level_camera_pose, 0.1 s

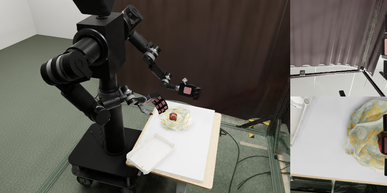R 79 1098 1373, -7 96 29, 98 1 22, 68, tips -28 90 162, -18 160 186, -23 185 163, -20 204 135. L 370 965 1546, 39 -89 -24, -37 -39 84, 69, tips -25 -97 159, -17 -168 178, -24 -191 154, -22 -209 125. Base. Camera 1244, 0 56 83, 100 0 0
R520775593493596529598501522068t500500500i500500500m500500500r500500500 L592741636539411476463461584069t500500500i500500500m500500500r500500500 B500500500

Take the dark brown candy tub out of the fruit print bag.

Ri500501500m500501501 L592741636539411476463461584068 B509504509
